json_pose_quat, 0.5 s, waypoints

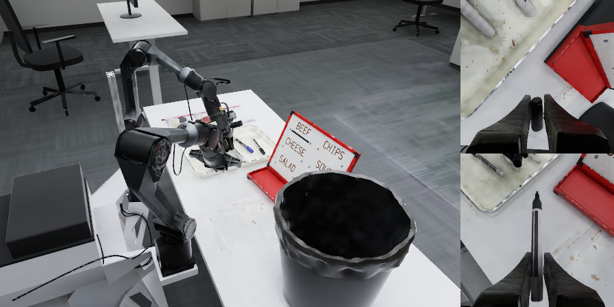R 199 -98 154, 34 39 -86, 74 -67 -1, 13. L 296 64 112, 18 -49 -85, 71 -54 45, 14. Camera -132 -993 840, 32 77 -55, 92 -38 -1
{"right": {"position": [0.199, -0.098, 0.154], "rotation": [0.113, -0.880, -0.392, -0.244], "gripper": 0.013}, "left": {"position": [0.296, 0.064, 0.112], "rotation": [0.268, 0.877, 0.398, -0.022], "gripper": 0.014}}

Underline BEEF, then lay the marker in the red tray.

{"right": {"position": [0.207, -0.063, 0.141], "rotation": [0.114, -0.878, -0.396, -0.244], "gripper": 0.000}, "left": {"position": [0.297, 0.042, 0.109], "rotation": [0.266, 0.877, 0.399, -0.021], "gripper": 0.000}}
